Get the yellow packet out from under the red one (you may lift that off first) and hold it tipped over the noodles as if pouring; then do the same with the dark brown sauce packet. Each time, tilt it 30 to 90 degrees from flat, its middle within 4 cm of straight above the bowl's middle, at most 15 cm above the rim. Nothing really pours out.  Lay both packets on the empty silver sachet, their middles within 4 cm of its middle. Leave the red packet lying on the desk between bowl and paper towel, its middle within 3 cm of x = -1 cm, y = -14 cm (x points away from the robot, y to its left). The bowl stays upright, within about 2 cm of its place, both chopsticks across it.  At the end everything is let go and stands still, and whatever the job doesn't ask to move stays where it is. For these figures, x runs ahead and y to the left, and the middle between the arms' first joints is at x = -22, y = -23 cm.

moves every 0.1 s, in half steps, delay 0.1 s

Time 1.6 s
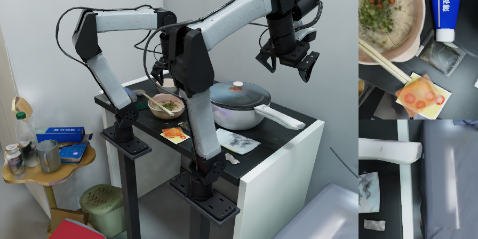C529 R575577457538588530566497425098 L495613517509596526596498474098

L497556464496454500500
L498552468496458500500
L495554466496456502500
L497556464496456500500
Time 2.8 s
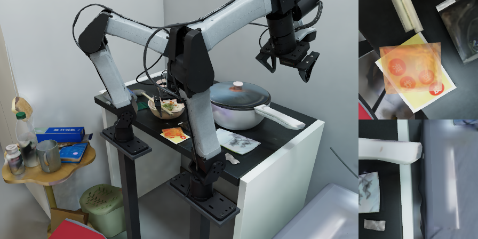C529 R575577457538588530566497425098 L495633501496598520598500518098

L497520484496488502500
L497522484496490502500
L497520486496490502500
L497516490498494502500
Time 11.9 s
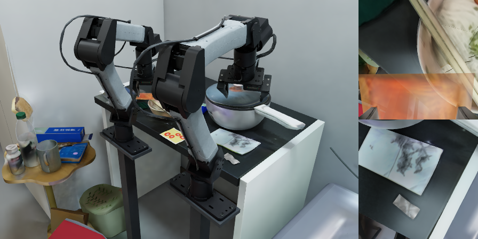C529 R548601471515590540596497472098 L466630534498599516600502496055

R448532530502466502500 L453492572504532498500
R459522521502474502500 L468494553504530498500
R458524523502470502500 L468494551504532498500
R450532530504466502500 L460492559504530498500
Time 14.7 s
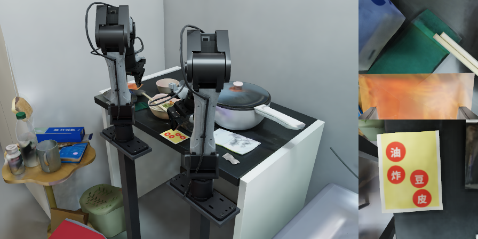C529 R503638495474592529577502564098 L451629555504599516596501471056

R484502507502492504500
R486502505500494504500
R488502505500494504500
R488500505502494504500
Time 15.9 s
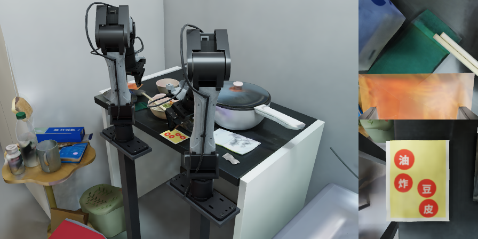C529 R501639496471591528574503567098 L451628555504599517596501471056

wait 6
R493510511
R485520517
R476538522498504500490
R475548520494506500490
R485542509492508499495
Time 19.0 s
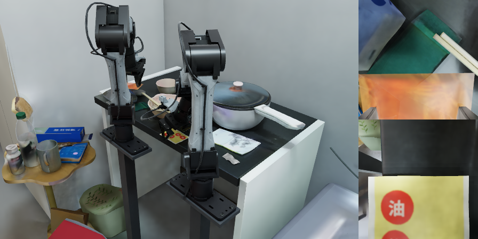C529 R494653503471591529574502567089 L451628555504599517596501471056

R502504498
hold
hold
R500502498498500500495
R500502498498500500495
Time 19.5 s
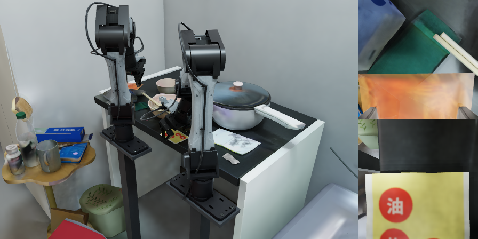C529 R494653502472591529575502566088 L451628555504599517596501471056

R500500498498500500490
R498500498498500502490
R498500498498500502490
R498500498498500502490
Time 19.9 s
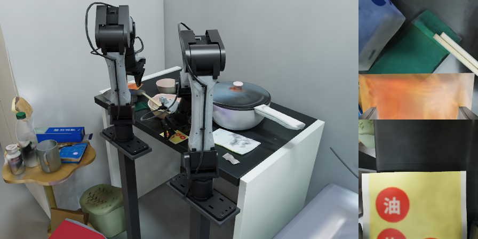C529 R495653503472591530575501566074 L451628555504599517596501471056

R498500498498498502490
R496500498498498502490
R496500498500498502490
R496498500500498502490
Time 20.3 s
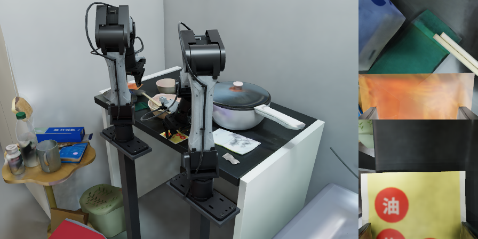C529 R495653503473591530575501566059 L451628555504599517596501471056

R498500498500498502490
R498500498500500502490
R498500498500500502495
R498500498500500502495
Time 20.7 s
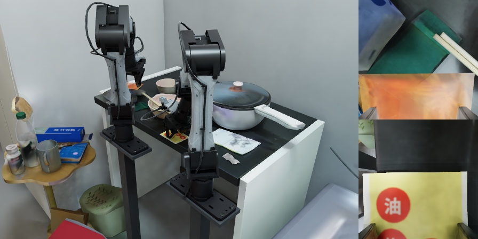C529 R495653503472591529575501566055 L451628555504599517596501471056

R498486502504500502495
R497472508510500501505
R508460505508500501500
R520450500508500499500
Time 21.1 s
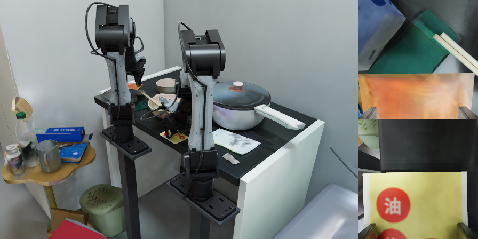C529 R494653502471591528575503567055 L451628555504599517596501471056

R534432503508500499500
R547420509512500497500
R544418521516498497500
R534420530520496497500
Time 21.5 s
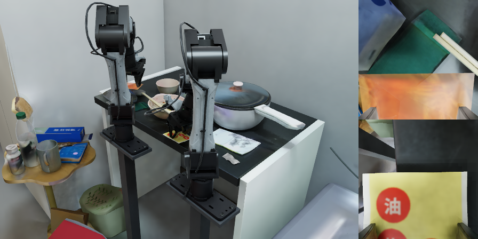C529 R499648496470593521576510565055 L451628555504599517596501471056

R522438530520496497500
R514454531520496495500
R510462529518496495500
R510464529518498495500
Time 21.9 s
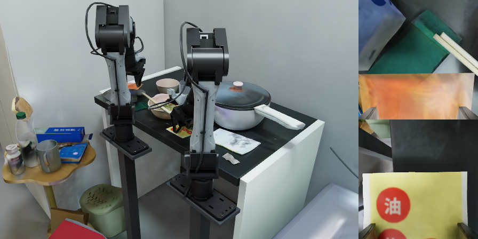C529 R501644496469593522575509566055 L451628555504599517596501471056

R510464529518498495500
R510464529518500495500
R510470525514500495500
R509482517510500495500
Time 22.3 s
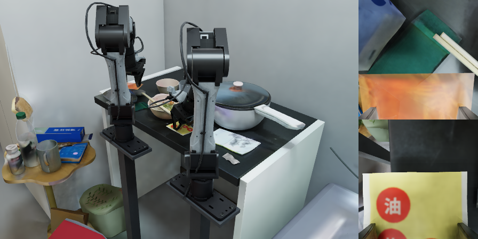C529 R501641498469592526574506567055 L451628555504599517596501471056

R509494509
R506500504
R504500504
hold
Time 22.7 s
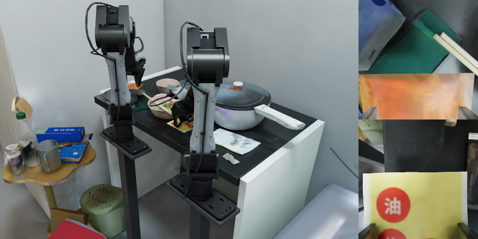C529 R502640499471591528574503567055 L451628555504599517596501471056

hold
hold
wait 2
R497482510502502504500
R493464519506502506500
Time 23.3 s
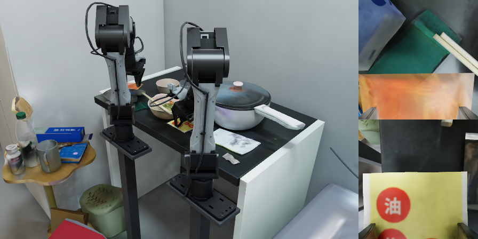C529 R502640500471591529574502567055 L451628555504599517596501471056

R483440545515504513500
R473428562520506521500
R465438571522508526500
R461452573522508528500
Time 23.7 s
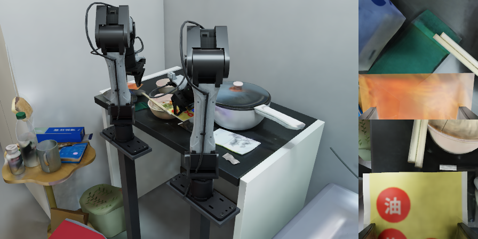C529 R501630509469586540575496566055 L451628555504599517596501471056

R462470561516506529500
R461486563514506531500
R457496567519508535500
R463508543508506529500
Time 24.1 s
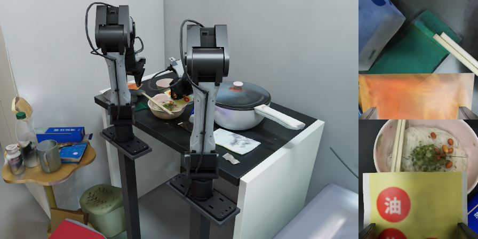C529 R498620523462572559578491561055 L451628555504599517596501471056

R462526529504504532500
R461538535509504533500
R457548537511502535500
R458562527503502536500
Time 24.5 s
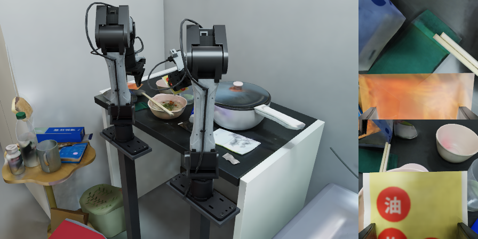C529 R495614536457551574582488556055 L451628555504599517596501471056

R463564513494500531500
R469562508490500527500
R470556506492500523500
R472556504492500521500
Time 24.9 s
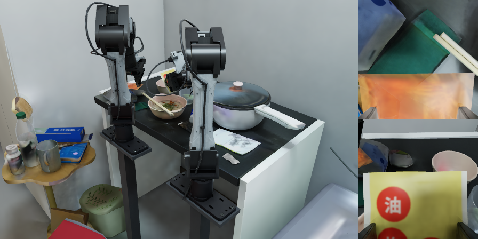C529 R492615543453536581584491553055 L451628555504599517596501471056

R476560498489498517500
R478560496487498515500
R480558496487498513500
R478556496487498513500
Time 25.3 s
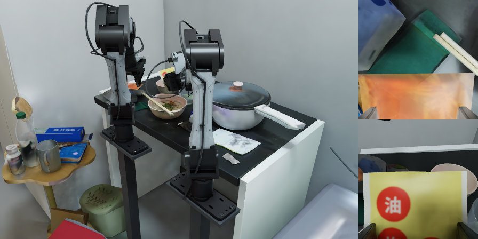C529 R490615547452528583585493552055 L451628555504599517596501471056

R480556498489498513500
R480554496489498511500
R483556489485498509500
R485554487483498507500
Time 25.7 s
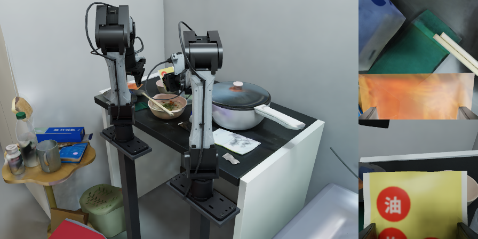C529 R489616549451523584586495551055 L451628555504599517596501471056

R487552485484498505500
R487552485484496503500
R487552485484496503500
R489546487486498503500
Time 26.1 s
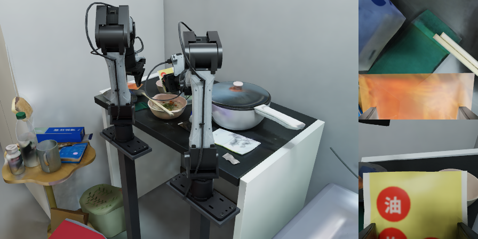C529 R489617549451524584586497552055 L451628555504599517596501471056

R493528490490498503500
R496512494
hold
hold
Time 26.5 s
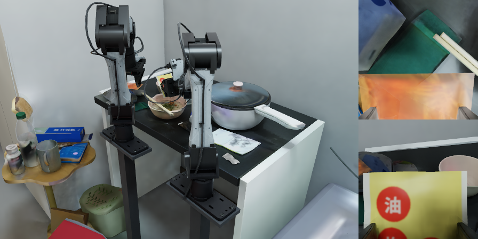C529 R488622547450527582585500552055 L451628555504599517596501471056

R511504483494500496500
R522506466488504495500
R538496447485506491500
R550466442491508487500
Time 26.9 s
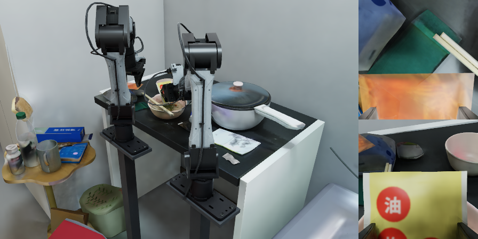C529 R488628542450537578585506552055 L451628555504599517596501471056

R553452454499508486500
R555460454499508484500
R558476445493508483500
R564482439489508481500
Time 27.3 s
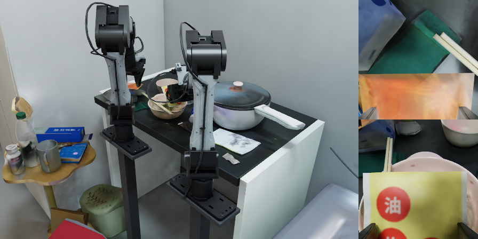C529 R495627532454549574587509548055 L451628555504599517596501471056

R549472464499506484500
R549474464501506482500
R553486452495506482500
R564490439491508481500
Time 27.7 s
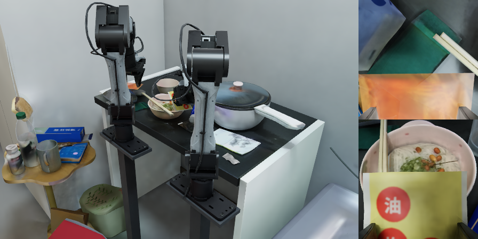C529 R501628522459559569589510545055 L451628555504599517596501471056

R549482464501506482500
R549484464501504482500
R553496452495504480500
R561500437491506481500
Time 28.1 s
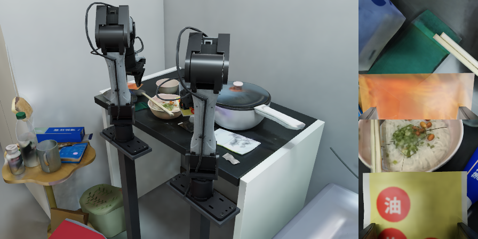C529 R508629513464567565591510541055 L451628555504599517596501471056

R547492462499502482500
R547494462499502482500
R553502452495502482500
R560506439493504481500
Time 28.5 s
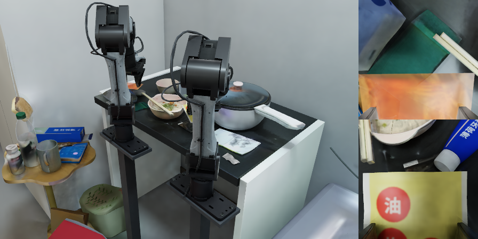C529 R515631503469574559592509537055 L451628555504599517596501471056

R547500460499500482500
R545504458499498482500
R550510448495500482500
R555514438491500481500
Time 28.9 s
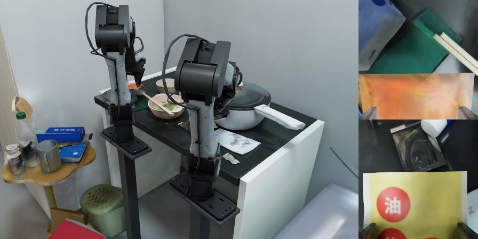C529 R521633494473579555594508534055 L451628555504599517596501471056

R543506459497498482500
R545508458497498482500
R548514448493498483500
R555518436491500483500
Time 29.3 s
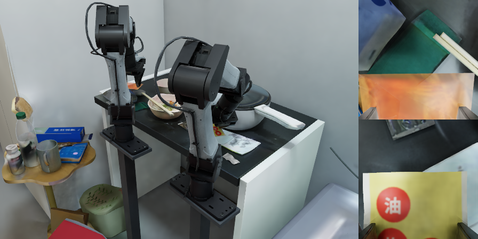C529 R528636486478584549595507531055 L451628555504599517596501471056

R543510455495496482500
R543512455495494482500
R544516451493496483500
R546520444491496483500
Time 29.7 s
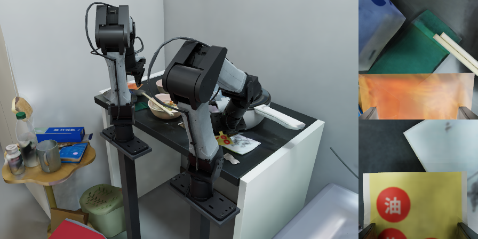C529 R534640477482588544596506528055 L451628555504599517596501471056

R535514459493494484500
R526520472497492486500
R521526480497494488500
R517530483497496490500
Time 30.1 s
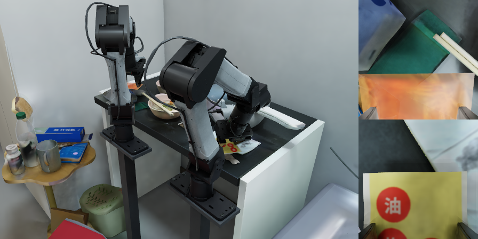C529 R538643471485590540596504527055 L451628555504599517596501471056

R517524487499496490500
R515516491499496492500
R514514495499496492500
R514514497501498492500
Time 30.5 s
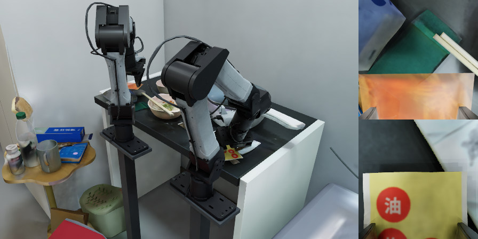C529 R539648469486591539596503528055 L451628555504599517596501471056

R512516497500498494500
R510516497
R512514497500498494500
R510508497502498494500
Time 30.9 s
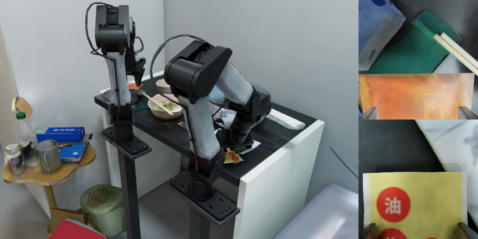C529 R539650469486591539596503528055 L451628555504599517596501471056

R510504497502498494500
R512500497502498494500
R512500499502498494500
R512500499502498494500
